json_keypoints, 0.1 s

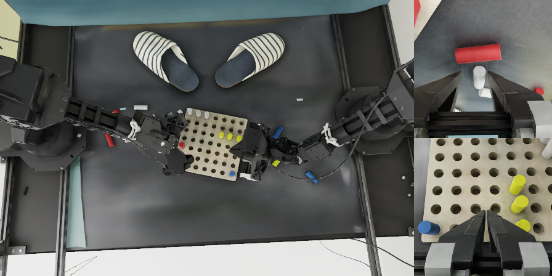R -72 -56 37, 20 71 -67, 96 -27 0, 0. L 24 160 16, 46 21 -86, -42 91 -1, 30. Camera -219 23 875, 22 -1 -98, -5 -100 0
{"right": {"points": [-95.8, -142.1, 117.2, -81.7, -53.7, 36.6, -62.5, -59.0, 36.6]}, "left": {"points": [-31.0, 135.1, 120.1, 13.2, 182.7, 16.2, 34.4, 137.3, 16.5]}}

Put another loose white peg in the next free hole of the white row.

{"right": {"points": [-95.6, -142.1, 117.2, -81.6, -53.7, 36.6, -62.3, -59.0, 36.6]}, "left": {"points": [-30.7, 139.5, 113.4, 15.2, 185.7, 10.2, 33.4, 145.9, 9.8]}}
